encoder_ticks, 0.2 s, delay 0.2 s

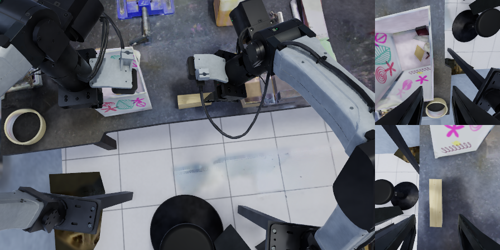R joints 29 118 92 -54 -34 -72, 327 -21 97, -15 56 -82, 97 24 -1, 55. L joints -20 92 85 -84 4 56, 257 203 181, -4 -7 -100, -97 -23 5, 40. Camera 107 -1 704, 21 2 -98, 12 -99 0
2382,3390,3089,1437,1664,1234,55,1823,3099,3017,1097,2098,2690,40

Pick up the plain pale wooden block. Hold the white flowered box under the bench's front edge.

2382,3390,3089,1437,1664,1234,56,1825,3081,3038,1089,2095,2691,40
